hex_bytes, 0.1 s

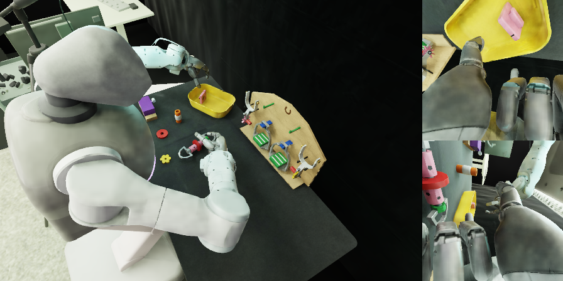R -40 810 682, -74 24 63, -62 -59 -51, 66, tips -58 -58 202, -56 -137 201, -27 -79 96, -7 -82 91, 12 -87 82. L -55 792 1044, 17 98 -9, 42 1 91, 73, tips -60 54 197, -60 141 197, -26 79 97, -7 82 92, 11 86 82. Camera 926, 0 78 63, 100 0 0

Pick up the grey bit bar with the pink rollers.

7D88368837D58FE69B46B80080080080080080080080080080080080080080080080080080080080080037B800800800800800800800800800800800800800800800
